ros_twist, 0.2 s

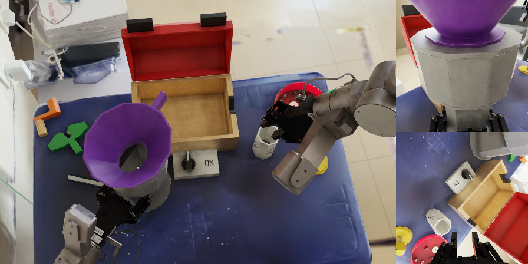R 437 -163 219, 23 42 -88, 62 63 47, 23. L 393 103 129, 75 -63 -18, -64 -77 1, 54. Camera 153 12 988, 36 -5 -93, -14 -99 0

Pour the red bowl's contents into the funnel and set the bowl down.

right_twist: {linear: {x: 0.038, y: -0.113, z: -0.094}, angular: {x: 0.01, y: 0.26, z: -0.26}}
right_gripper: {position: 0.024}
left_twist: {linear: {x: 0.000, y: 0.000, z: 0.000}, angular: {x: 0.00, y: 0.00, z: 0.00}}
left_gripper: {position: 0.038}
